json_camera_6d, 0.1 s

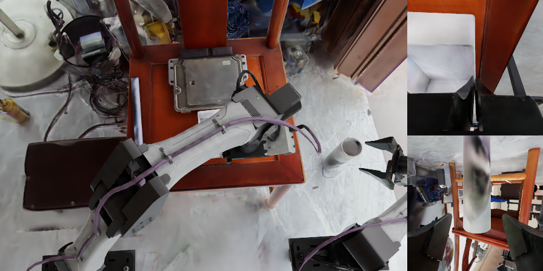R 516 68 1118, -71 -5 70, -36 89 -30, 87. L 51 40 818, -1 31 95, 9 95 -31, 2. Camera 1274, -2 -32 -95
{"right": {"position": [0.516, 0.068, 1.118], "rotation": [0.609, 0.463, 0.645, -0.359, 0.885, -0.296], "gripper": 0.087}, "left": {"position": [0.051, 0.040, 0.818], "rotation": [0.996, -0.080, 0.037, 0.088, 0.948, -0.307], "gripper": 0.002}}

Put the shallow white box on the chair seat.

{"right": {"position": [0.518, 0.067, 1.118], "rotation": [0.616, 0.456, 0.642, -0.356, 0.889, -0.289], "gripper": 0.087}, "left": {"position": [0.053, 0.048, 0.842], "rotation": [0.997, -0.052, 0.059, 0.068, 0.946, -0.318], "gripper": 0.000}}
